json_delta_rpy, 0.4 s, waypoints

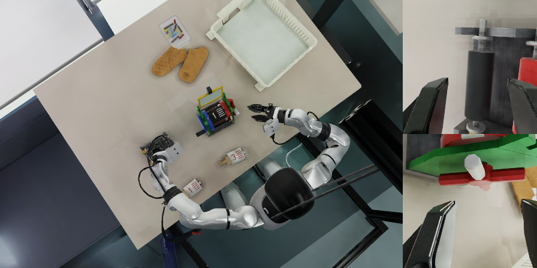R 298 -107 140, 63 60 -49, 64 -5 77, 39. L 384 248 92, 50 -28 -82, -86 -2 -52, 39. Camera 188 191 1474, 11 -7 -99, -55 -84 0

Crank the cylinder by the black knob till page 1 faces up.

{"right": {"position": {"x": 0.4, "y": 1.1, "z": 0.9}, "rotation": {"roll": -0.1, "pitch": 0.0, "yaw": 0.1}, "grip": 0.46}, "left": {"position": {"x": -26.9, "y": -77.9, "z": 20.0}, "rotation": {"roll": -17.4, "pitch": -14.7, "yaw": -6.6}, "grip": 0.49}}
